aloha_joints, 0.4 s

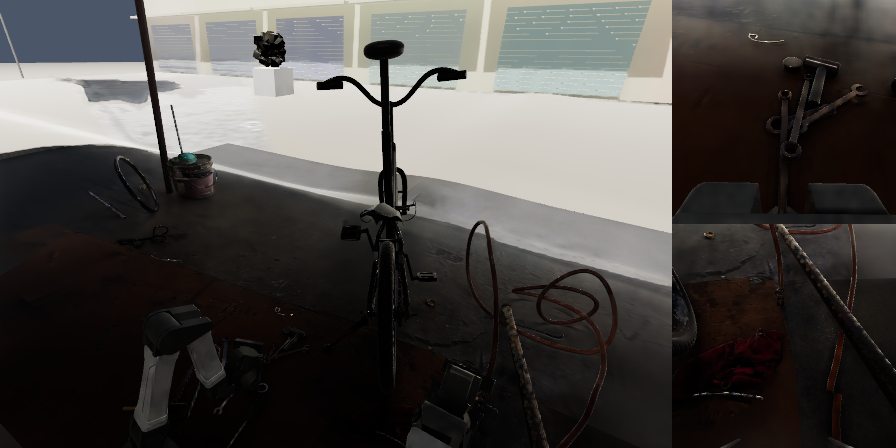R joints -1 72 70 -42 1 0, 329 -314 294, 72 -3 -70, -3 -100 1, 73. L joints -10 110 26 49 -26 -17, 364 304 31, 80 30 -52, 36 -93 0, 6. Camera -185 -366 1010, 75 49 -45, 55 -84 0
[-0.174, 1.927, 0.446, 0.861, -0.452, -0.304, 0.08, -0.016, 1.253, 1.223, -0.741, 0.020, 0.004, 0.99]

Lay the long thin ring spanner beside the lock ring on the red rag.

[-0.169, 1.870, 0.472, 0.750, -0.435, -0.316, 0.00, -0.016, 1.253, 1.223, -0.741, 0.020, 0.004, 0.99]
